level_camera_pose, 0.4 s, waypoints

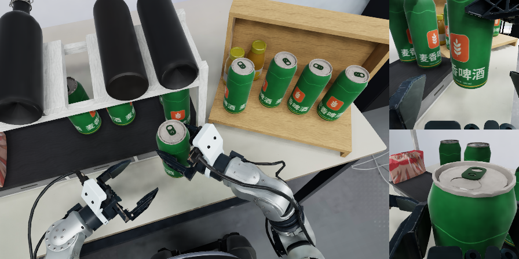R -48 477 252, -84 9 54, 54 1 84, 65. L -114 534 192, 71 5 70, 71 -1 -71, 84. Camera 681, 0 87 50, 100 0 0
R488619313416509554554501584065 L472633298571505570571499429084

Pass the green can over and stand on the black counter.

R486616312415504553553501585052 L472633298571506570570498429086
